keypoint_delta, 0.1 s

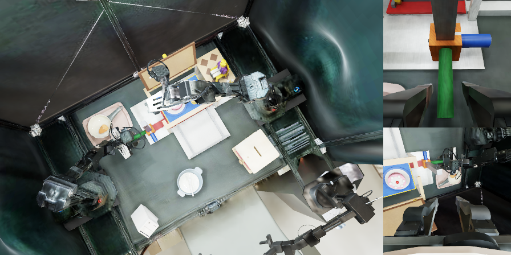R -123 1027 212, -51 86 -5, -78 -48 -41, 31. L -263 1421 148, 61 71 35, 50 0 -87, 35. Camera 1459, 0 99 14, 100 0 0

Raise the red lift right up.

R494520465510504517500504514 L500500500502500496498500504
